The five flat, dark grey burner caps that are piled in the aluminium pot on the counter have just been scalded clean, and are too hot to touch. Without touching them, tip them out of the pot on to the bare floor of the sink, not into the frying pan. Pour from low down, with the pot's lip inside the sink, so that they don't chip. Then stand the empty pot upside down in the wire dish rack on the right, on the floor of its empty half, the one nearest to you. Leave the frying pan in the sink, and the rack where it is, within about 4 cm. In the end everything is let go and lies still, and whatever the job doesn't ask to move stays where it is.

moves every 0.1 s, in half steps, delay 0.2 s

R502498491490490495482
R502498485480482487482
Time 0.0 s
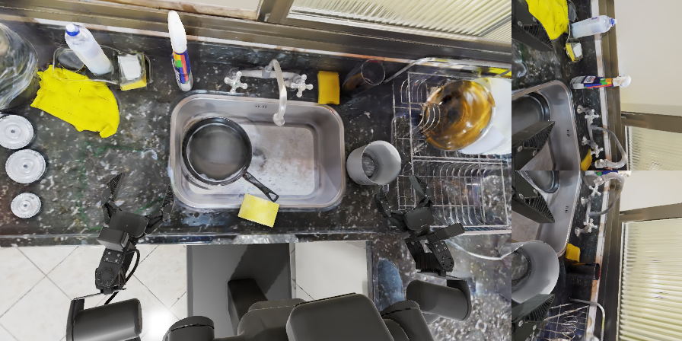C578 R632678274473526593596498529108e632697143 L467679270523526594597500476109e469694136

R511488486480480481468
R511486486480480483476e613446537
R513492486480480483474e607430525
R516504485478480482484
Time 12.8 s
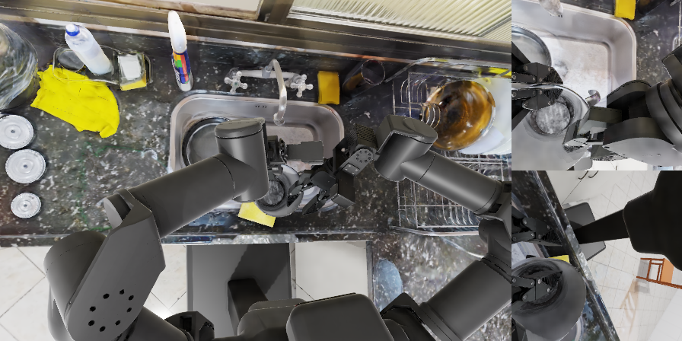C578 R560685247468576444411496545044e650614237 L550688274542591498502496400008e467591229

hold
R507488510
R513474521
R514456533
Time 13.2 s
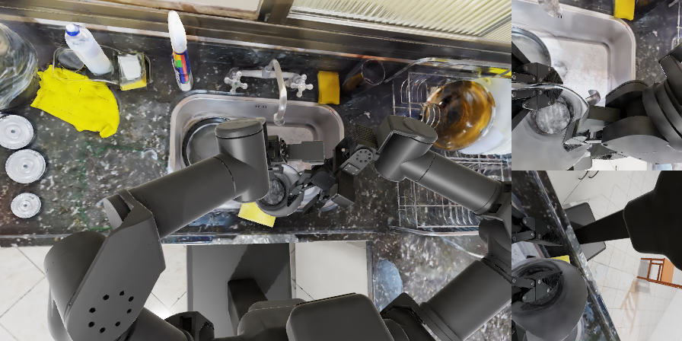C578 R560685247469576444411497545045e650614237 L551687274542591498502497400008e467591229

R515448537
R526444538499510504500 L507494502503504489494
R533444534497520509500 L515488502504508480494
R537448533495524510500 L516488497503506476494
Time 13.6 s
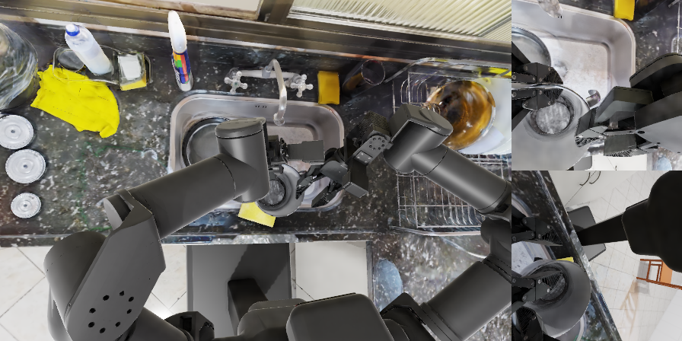C578 R564677253468576443411497546045e651613236 L551687275543590498501497400008e466591228

R546454522495524510500 L519486494504508472494
R554456513493524512500 L523482500507512467494
R537472504496516507500 L514492498504508480494
R537476504496516507505 L513492496502506479494
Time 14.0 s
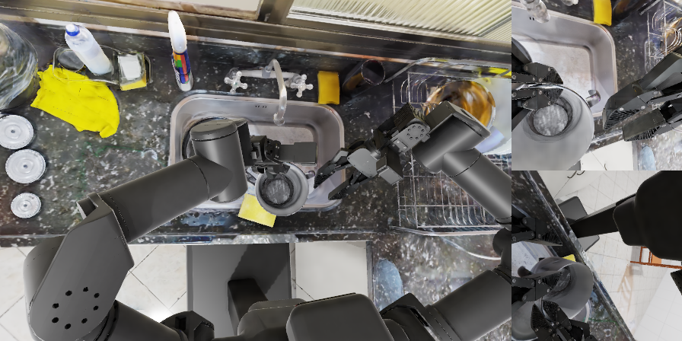C578 R573667258454571447420494560045e660614228 L555683275559581499495502400008e457597227

R549468502495520510505 L522482496505510469494
R561462507493528512506 L520480498506512465494
R557460504491528513500e545512434 L524482495506512465494
R554462505492532515500e542518431 L523480500506510463494
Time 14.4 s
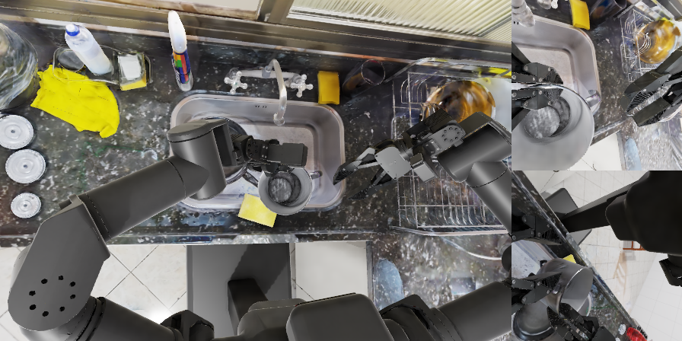C578 R583661259443566451430492571049e669617219 L558679275573568498489509401008e450605226

R552466506492534515500 L521480500506510465494
R530476504495520510500 L510492499503506480494
R520480504495520510500 L512490499504508478494
R522478504491530513500 L520478498507512467494
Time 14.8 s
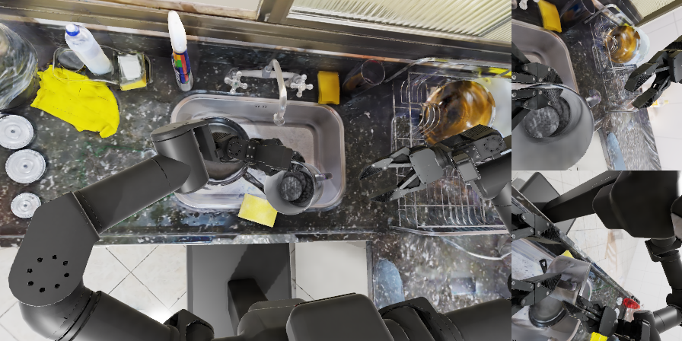C578 R593654260427557461448491585052e677621205 L563675275587549494484517403008e445615227

R523478506490536515500 L519482501506510463494
R516480504490534515500 L519484501506510465494
R506486500497520509500 L512492499503506480494
R502488501498516509500 L512494499501506483494
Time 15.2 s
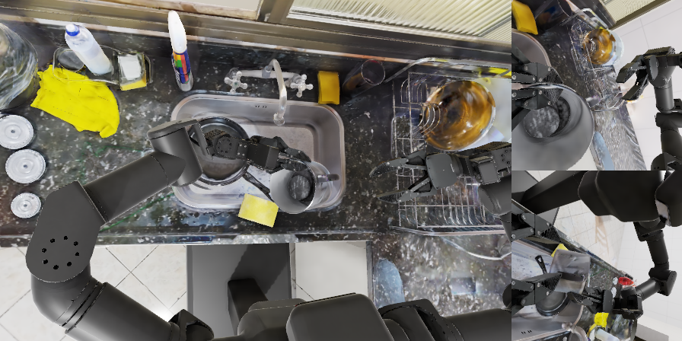C578 R598651262416548475468494595052e681628196 L566671275595530489481526405008e445624230

R499488504495520510500 L514484498503508476494
R502490501495520510500 L514488498504508478494
R500492500498512507500 L508496498502504487494
R500492500498512507500 L508492500502502487494
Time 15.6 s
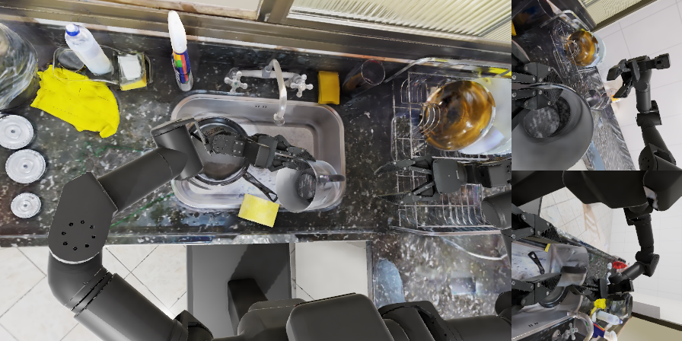C578 R599650262410541486483497599052e683634188 L568668276598516485480531407008e448632233

R501492502498514507500 L510488499503504482494
R501490502496516507500 L512488499503506480494
R501490502496518507500 L510490497503506480494
R500492500499510504500 L508492500500504487494
